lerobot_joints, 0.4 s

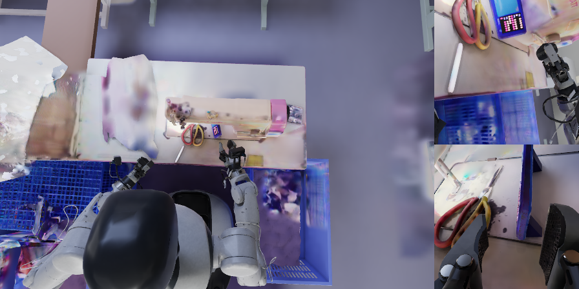R joints -115 -73 93 -119 -56 -14 11, 391 -196 112, 91 38 -18, 30 -89 -35, 42. L joints 128 -49 -82 -129 5 -10 -4, 293 138 148, 76 -62 -20, -12 -44 89, 104. Camera 221 -167 1245, 14 1 -99, 4 -100 0
{"right_j1.pos": -114.8, "right_j2.pos": -73.4, "right_j3.pos": 92.7, "right_j4.pos": -119.1, "right_j5.pos": -55.6, "right_j6.pos": -13.8, "right_j7.pos": 11.4, "right_grip.pos": 35, "left_j1.pos": 127.5, "left_j2.pos": -48.9, "left_j3.pos": -81.7, "left_j4.pos": -128.7, "left_j5.pos": 4.5, "left_j6.pos": -9.9, "left_j7.pos": -4.4, "left_grip.pos": 86}

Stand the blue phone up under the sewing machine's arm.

{"done": true}
